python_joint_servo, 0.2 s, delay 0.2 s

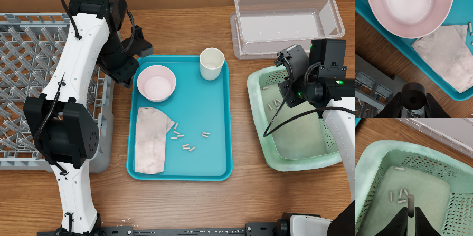R joints -3 83 64 -39 -1 -30, 367 -274 168, 53 -3 -85, 36 -90 25, 7. L joints -10 128 125 -94 7 35, 392 157 158, -13 -11 -99, -70 -70 17, 21. Camera 9 19 868, 36 1 -93, -2 -100 -1
right.servo_j([-0.054, 1.448, 1.120, -0.682, -0.013, -0.522])
right.gripper.move(0.007)
left.servo_j([-0.179, 2.226, 2.176, -1.635, 0.118, 0.613])
left.gripper.move(0.021)

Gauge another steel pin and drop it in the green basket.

right.servo_j([-0.009, 1.518, 1.110, -0.725, 0.002, -0.543])
right.gripper.move(0.015)
left.gripper.move(0.000)
